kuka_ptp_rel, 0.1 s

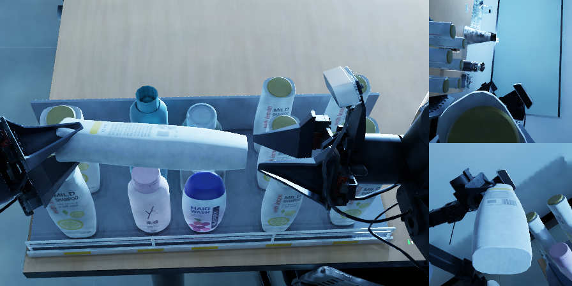R joints 7 82 61 28 -78 41, 319 -86 339, 7 100 0, 80 -5 -60, 85. L joints -6 69 53 12 52 -87, 335 137 332, 55 -84 -3, 3 -2 100, 45. Camera 5 1 872, 52 -4 -85, -1 -100 4

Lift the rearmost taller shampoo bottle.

R: GRIP(85.0)
L: PTP_REL {A1 0.00, A2 0.02, A3 0.28, A4 -0.68, A5 0.02, A6 0.36}
L: GRIP(0.3)
